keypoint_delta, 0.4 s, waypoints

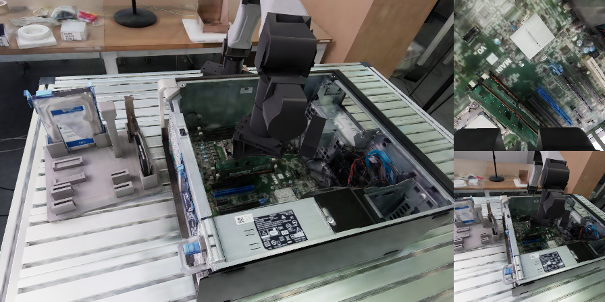R 75 424 398, 2 100 -4, -42 -3 -91, 8. Camera 512, 9 72 69, 99 -12 0

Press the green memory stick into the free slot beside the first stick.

R509498502511500503486502510
